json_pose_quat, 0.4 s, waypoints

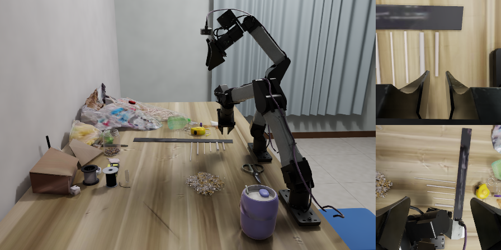R 249 -271 425, 78 -5 -62, 0 -100 7, 87. L 157 -308 94, -7 -67 -74, -99 10 1, 23. Camera 424 1114 597, -6 -95 -31, -100 6 0
{"right": {"position": [0.249, -0.271, 0.425], "rotation": [0.033, 0.900, 0.016, 0.435], "gripper": 0.087}, "left": {"position": [0.157, -0.308, 0.094], "rotation": [0.272, 0.626, -0.690, 0.240], "gripper": 0.023}}

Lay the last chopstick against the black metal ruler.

{"done": true}
